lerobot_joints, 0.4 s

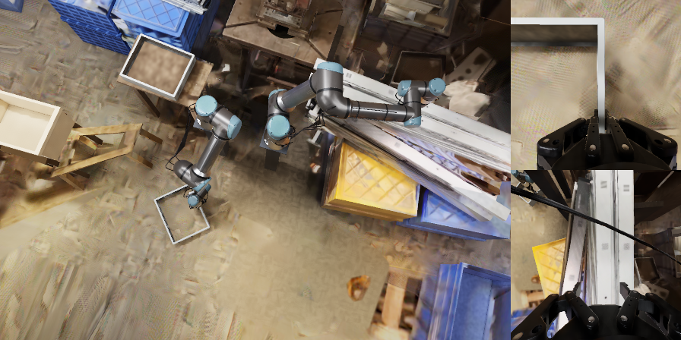R joints 14 -61 70 -99 -90 22, 301 -837 1025, 0 -1 -100, 99 -12 0, 82. L joints 250 40 47 -177 -90 -62, -463 226 49, 0 0 -100, 67 -75 0, 13. Camera -596 -256 3012, 17 5 -98, 29 -96 0
{"right_j1.pos": 14.3, "right_j2.pos": -61.0, "right_j3.pos": 70.0, "right_j4.pos": -99.1, "right_j5.pos": -90.2, "right_j6.pos": 21.6, "right_grip.pos": 94, "left_j1.pos": 249.8, "left_j2.pos": 39.9, "left_j3.pos": 47.4, "left_j4.pos": -177.3, "left_j5.pos": -90.2, "left_j6.pos": -61.7, "left_grip.pos": 15}

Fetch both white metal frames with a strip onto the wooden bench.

{"right_j1.pos": 14.3, "right_j2.pos": -61.0, "right_j3.pos": 70.0, "right_j4.pos": -99.1, "right_j5.pos": -90.2, "right_j6.pos": 21.6, "right_grip.pos": 94, "left_j1.pos": 249.8, "left_j2.pos": 34.1, "left_j3.pos": 56.9, "left_j4.pos": -181.0, "left_j5.pos": -90.2, "left_j6.pos": -61.6, "left_grip.pos": 0}
